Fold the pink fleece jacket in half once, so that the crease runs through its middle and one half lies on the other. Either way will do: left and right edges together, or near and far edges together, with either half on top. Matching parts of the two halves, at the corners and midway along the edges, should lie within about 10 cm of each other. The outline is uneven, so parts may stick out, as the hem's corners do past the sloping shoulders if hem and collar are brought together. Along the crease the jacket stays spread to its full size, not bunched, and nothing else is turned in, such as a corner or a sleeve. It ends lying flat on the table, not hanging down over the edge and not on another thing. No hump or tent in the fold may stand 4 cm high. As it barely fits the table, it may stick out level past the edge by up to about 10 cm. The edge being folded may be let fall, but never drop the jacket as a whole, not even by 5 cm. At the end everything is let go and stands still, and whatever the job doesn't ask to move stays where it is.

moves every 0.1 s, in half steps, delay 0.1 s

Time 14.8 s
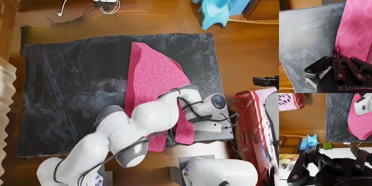C572 R631705335495587549400497494088e590653191 L583799313500600501400500508009e485678273

L494498498
L494498496
L496498496
L496498496
L496498496
L496498496
L496498496
L496498496
L496496496498502500531
L496496496498502500531
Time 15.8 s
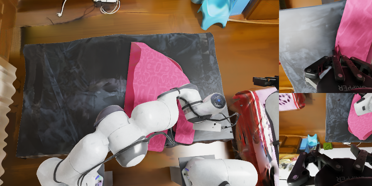C572 R631705335495587549400497494088e590653191 L582799314500600501400500508009e484678274

L496484496498502500531
L498474496498502500520
L498450496498502500507
L498432496
L492404495
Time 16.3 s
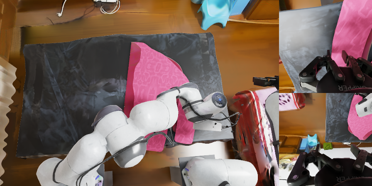C572 R631705335495587549400497494088e590653191 L581793314499600501400499508040e482674272

L487384493
L475362492
L463350491
L444348492
L432350493
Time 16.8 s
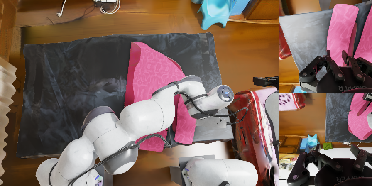C572 R631705335495587549400497494088e590653191 L577767315498600502400498508040e474662267

L416360491
L406368493
L394380492
L388390493
L394410494496500496500
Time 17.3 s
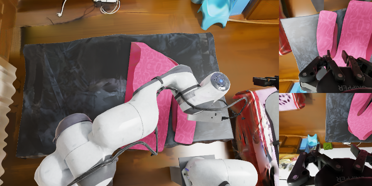C572 R631705335495587549400497494088e590653191 L558742315497600501400497508040e460648257

L402424492496500494500
L422444492496502494500
L438458493496502494500
L458470497496502494500
L472478498497500492500
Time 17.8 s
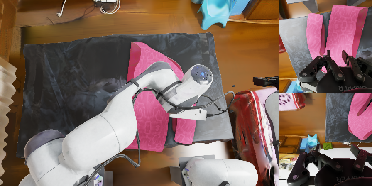C572 R631705335495587549400497494088e590653191 L542731315497600501400496508040e449640246

L490484499497500492500
L502490500497502492500
L512492501497502492500
L518492503497502492500
L520492504497502492500
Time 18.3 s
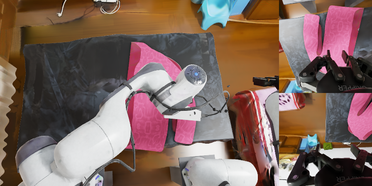C572 R631705335495587549400497494088e590653191 L537729314496600502400496508040e446639242

L520492504497502492500
L518492505497502492500
L517492507498500494500
L513494507
L512498505
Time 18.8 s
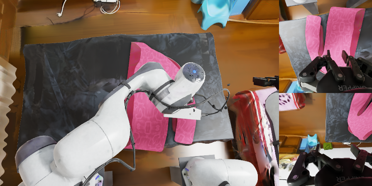C572 R631705335495587549400497494088e590653191 L538728315499600500400499508040e446639242

L510502501
L508504501
L506506500
L504506500
L504506502
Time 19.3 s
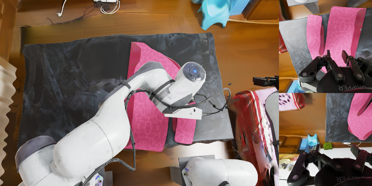C572 R631705335495587549400497494088e590653191 L539728314500600500400500509040e446639242

L504504502
L504504502
hold
hold
hold
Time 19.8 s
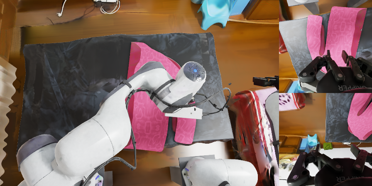C572 R631705335495587549400497494088e590653191 L539729315500600499400500509040e446639243

hold
hold
hold
hold
hold
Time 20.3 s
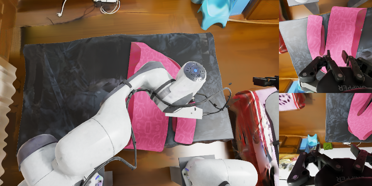C572 R631705335495587549400497494088e590653191 L540729315500600499400500509040e446639243

hold
hold
hold
hold
hold
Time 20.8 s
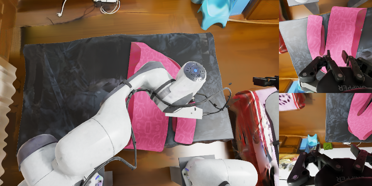C572 R631705335495587549400497494088e590653191 L540729315500600499400500509040e446639243

hold
hold
hold
hold
